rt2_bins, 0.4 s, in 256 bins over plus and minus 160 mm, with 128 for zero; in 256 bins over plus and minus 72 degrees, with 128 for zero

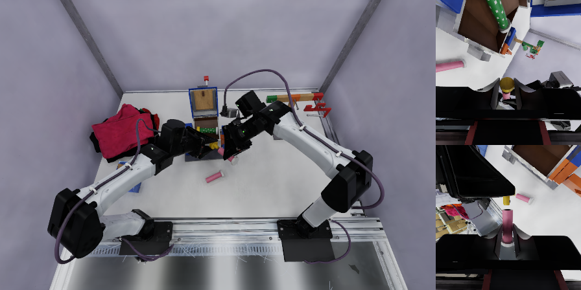R 227 -15 215, -1 64 -77, 52 -65 -55, 23. L 283 42 203, 57 -61 -55, 48 -30 82, 33. Camera -114 14 860, 51 1 -86, -1 -100 -2

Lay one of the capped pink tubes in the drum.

0 129 128 126 128 128 128 254 127 127 128 128 128 128 255
